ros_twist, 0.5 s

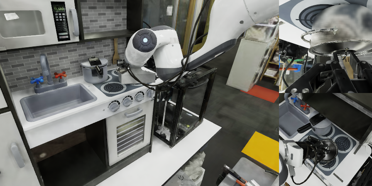R 711 39 73, 73 -40 -56, 49 87 1, 27. Camera 87 522 377, 65 -58 -49, -65 -76 4

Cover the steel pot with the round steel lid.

twist: {linear: {x: -0.059, y: 0.033, z: 0.091}, angular: {x: 0.04, y: 0.10, z: 0.18}}
gripper: {position: 0.066}
